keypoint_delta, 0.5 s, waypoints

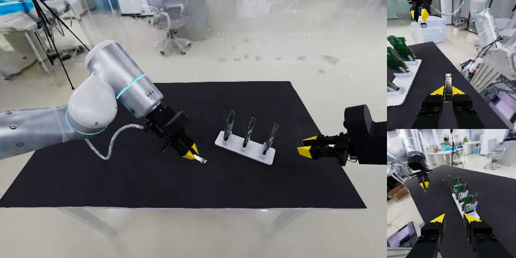R 286 390 272, -60 67 43, 68 14 72, 33. L -17 467 309, 61 71 -36, -51 0 -86, 13. Camera 590, -2 75 66, 100 3 0

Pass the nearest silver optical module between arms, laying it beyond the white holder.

R472518449506511482488500487 L633487466506500510493501488
